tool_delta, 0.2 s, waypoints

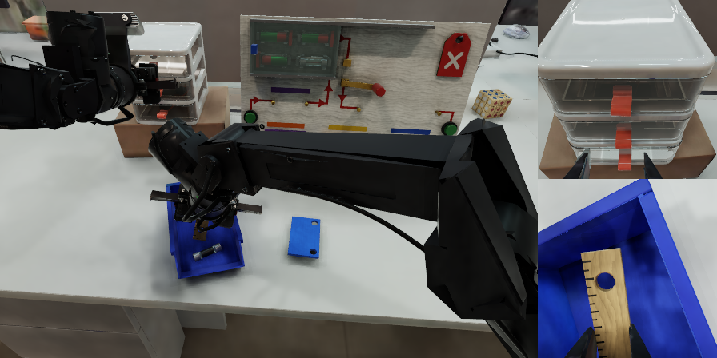R -110 438 396, -23 85 47, 97 25 2, 22. L -220 267 551, 3 34 94, 100 0 -3, 34. Camera 483, 1 67 74, 100 -1 0

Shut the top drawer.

R499500500500500500508 L499499499498501500501
